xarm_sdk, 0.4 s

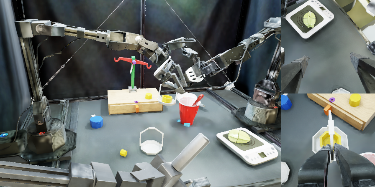R 64 -61 194, 56 58 -59, 63 -76 -15, 3. L -97 -19 253, -39 -68 -62, -86 50 0, 62. Camera -745 287 525, 90 -21 -39, -23 -97 1
right.set_servo_cartesian([64.1, -61.3, 193.9, -166.3, -52.2, 28.7])
right.set_gripper_position(44)
left.set_servo_cartesian([-97.3, -18.6, 253.0, 180.0, -51.4, -120.1])
left.set_gripper_position(833)

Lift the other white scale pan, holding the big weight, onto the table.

right.set_servo_cartesian([7.6, -75.9, 175.3, -168.8, -52.2, 39.1])
right.set_gripper_position(0)
left.set_servo_cartesian([-97.3, -18.9, 253.6, 180.0, -51.4, -120.1])
left.set_gripper_position(843)
